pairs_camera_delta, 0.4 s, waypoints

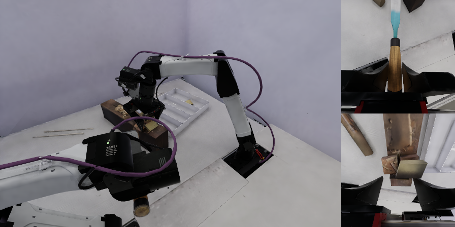R -93 38 779, -21 67 71, 66 -43 61, 86. L -87 197 515, -8 19 98, 96 -25 12, 33. Camera 633, 0 -80 -60

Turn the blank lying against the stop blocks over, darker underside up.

R: position x=+7 y=+4 z=+7 rotation rx=-0.2 ry=+1.9 rz=-1.5 grip=+1 | L: position x=+1 y=+0 z=+0 rotation rx=+0.3 ry=+0.0 rz=-0.3 grip=-11
